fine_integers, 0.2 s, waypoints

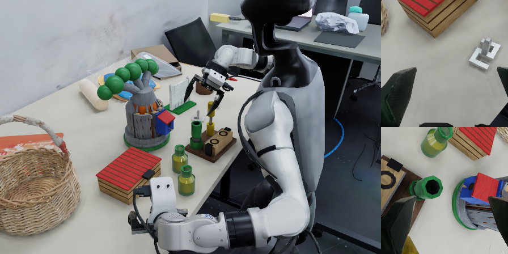R 244 -51 140, 20 65 -73, 84 27 47, 73. L 181 291 55, 66 -49 -57, -69 -70 -20, 82. Camera -125 688 609, 39 -74 -55, -88 -47 1
24416,-5096,13955,-14489,-23479,-10518,7261,18052,29110,5466,23775,-11282,13581,8180

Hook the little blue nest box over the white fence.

25836,-2783,13813,-13089,-27095,-9341,7066,18052,29110,5467,23774,-11282,13581,8180
